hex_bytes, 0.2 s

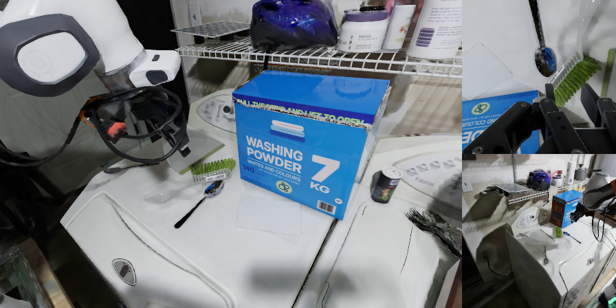R -137 278 433, 23 95 20, -67 0 74, 32. Camera 451, -4 57 82, 100 7 0

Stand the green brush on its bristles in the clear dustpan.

93A9049637DC8417FD934
